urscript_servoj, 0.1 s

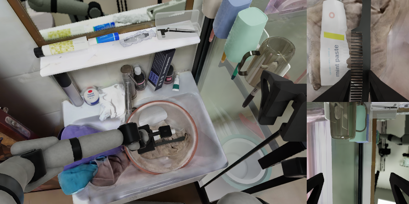R joints 12 70 108 -140 23 -67 -91, 277 -242 697, 93 2 -37, -3 100 -2, 90. L joints -31 23 -71 -90 15 52 -15, 368 -10 88, 12 -25 -96, -96 -28 -5, 24. Camera 90 -44 954, 48 3 -88, 4 -100 -1
servoj([0.2129, 1.2159, 1.8906, -2.4367, 0.4049, -1.1656, -1.5910]) # right
rq_move(1) # right
servoj([-0.5383, 0.4011, -1.2389, -1.5702, 0.2568, 0.9107, -0.2699]) # left
rq_move(188) # left

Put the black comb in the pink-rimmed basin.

rq_move(2) # right
servoj([-0.5471, 0.4288, -1.2338, -1.6207, 0.2781, 0.9378, -0.2587]) # left
rq_move(154) # left
